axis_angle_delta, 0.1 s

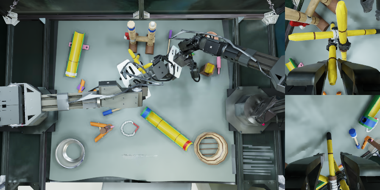R 150 -65 80, -36 55 -75, -83 18 53, 28. L 141 41 150, 48 10 -87, -73 -50 -46, 13. Camera 3 -2 854, 7 0 -100, 0 -100 0

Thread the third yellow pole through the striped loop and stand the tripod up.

right position: 0.0 0.0 0.0; gripper: 2.8
left position: 0.2 0.0 0.1; rotation: -0.70 -0.12 0.70 0.6; gripper: 2.8
